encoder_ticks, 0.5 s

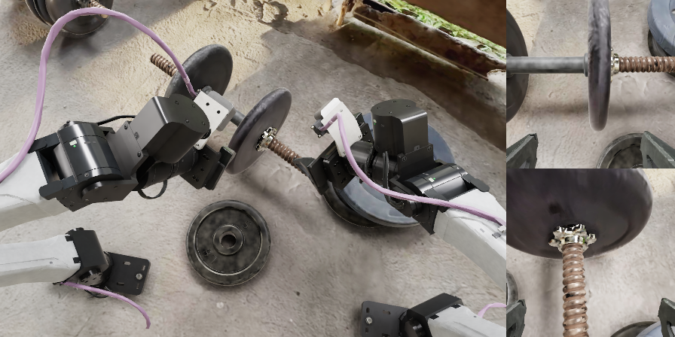R joints 33 73 45 -14 -19 -15, 273 -69 168, 42 65 -64, 83 -55 -2, 90. L joints -51 62 56 -44 -15 -17, 220 107 222, 59 -32 -74, -48 -88 0, 69. Camera -23 -1 758, 37 6 -93, 18 -98 1
2420,2878,2559,1886,1835,1883,90,1468,2750,2686,1542,1882,1852,69

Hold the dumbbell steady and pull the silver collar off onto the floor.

2437,2912,2555,1957,1802,1862,90,1440,2763,2673,1586,1855,1838,69
